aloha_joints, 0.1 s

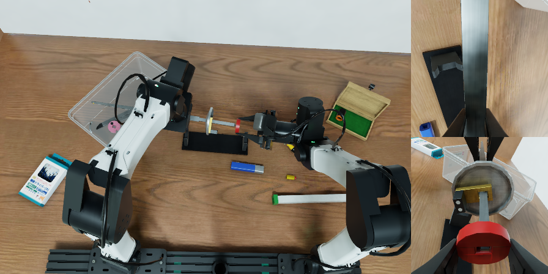R joints 10 100 45 22 -64 -51, 352 -40 167, 23 95 -23, 92 -13 36, 38. L joints -19 100 81 -52 0 -99, 378 125 164, 33 -10 -94, 93 -13 34, 14. Camera -23 57 933, 41 0 -91, 4 -100 2
[-0.335, 1.749, 1.419, -0.902, -0.002, -1.735, 0.15, 0.169, 1.753, 0.789, 0.392, -1.119, -0.890, 0.41]

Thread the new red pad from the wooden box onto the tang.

[-0.335, 1.749, 1.419, -0.902, -0.002, -1.734, 0.00, 0.188, 1.768, 0.795, 0.420, -1.104, -0.861, 0.27]
